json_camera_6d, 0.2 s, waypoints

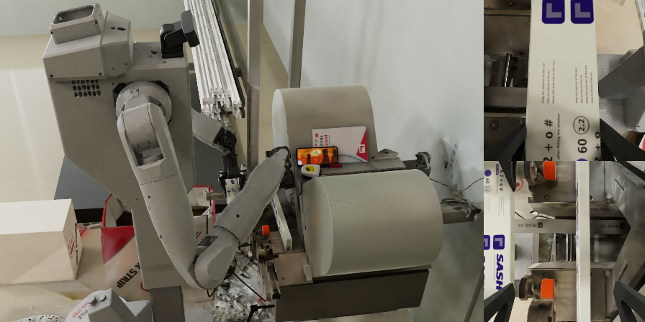R 111 96 1889, -7 48 87, 99 -8 13, 84. L -33 130 2074, 10 99 -6, -99 9 -14, 56. Camera 1340, 0 -83 -56
{"right": {"position": [0.111, 0.096, 1.889], "rotation": [-0.132, -0.874, 0.468, 0.989, -0.082, 0.127], "gripper": 0.084}, "left": {"position": [-0.033, 0.130, 2.074], "rotation": [0.133, -0.068, -0.989, -0.987, 0.087, -0.139], "gripper": 0.056}}

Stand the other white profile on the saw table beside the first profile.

{"right": {"position": [0.111, 0.096, 1.889], "rotation": [-0.133, -0.874, 0.468, 0.988, -0.082, 0.128], "gripper": 0.085}, "left": {"position": [-0.033, 0.124, 2.069], "rotation": [0.131, -0.075, -0.988, -0.987, 0.087, -0.138], "gripper": 0.016}}
